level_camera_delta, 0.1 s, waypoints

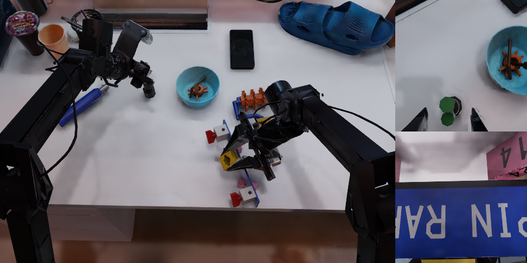R 53 761 315, -75 62 -25, 32 0 -95, 34. L -158 715 550, 39 75 53, 81 -2 -58, 34. Camera 843, -2 89 46, 100 3 0

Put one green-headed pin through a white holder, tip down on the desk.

R500500500500499501489 L503506508501498500499
